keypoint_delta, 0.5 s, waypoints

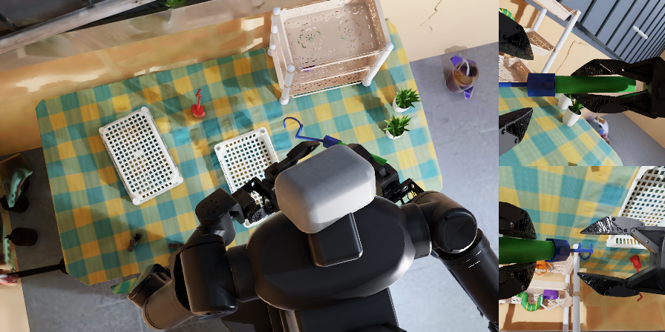R 270 1619 288, -50 55 67, -26 -83 49, 30. L 187 1638 288, 79 19 58, 20 81 -55, 65. Camera 1798, 0 99 15, 100 0 0

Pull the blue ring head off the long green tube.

R500500500492475515508525485 L531508520499505499497497504
